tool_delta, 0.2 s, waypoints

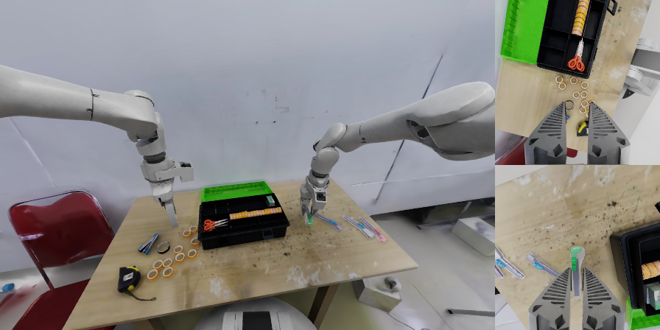R 266 595 597, 3 98 17, -99 1 12, 27. L -266 485 465, 0 100 0, 42 0 -91, 57. Base. Camera 672, 0 50 87, 100 1 0

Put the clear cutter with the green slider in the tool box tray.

R491500461499500500496 L500500500501499499502 B500500499
